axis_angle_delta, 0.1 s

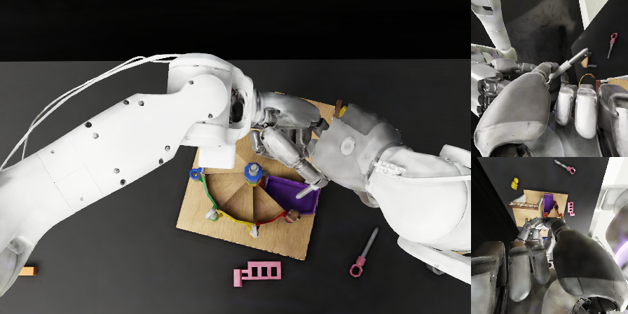R 394 -111 346, 14 -23 -96, -81 -58 1, 20, tips -47 -80 194, -44 -107 194, -26 -77 96, -8 -80 90, 10 -86 79. L 381 -91 314, -77 -53 -35, 60 -41 -68, 11, tips -43 85 190, -42 104 190, -25 79 99, -6 81 93, 14 87 84. Camera 260 33 1030, 20 0 -98, 2 -100 0

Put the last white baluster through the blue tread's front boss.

right position: 0.0 0.1 0.2; gripper: 3.5; thumb: -0.2 0.4 0.2; index: -0.2 -0.4 0.1; ring: 0.0 0.0 0.0; little: 0.0 0.0 0.0
left position: 0.0 0.0 0.0; rotation: -0.16 -0.74 -0.65 0.1; gripper: 0.0; middle: 0.0 0.0 0.0
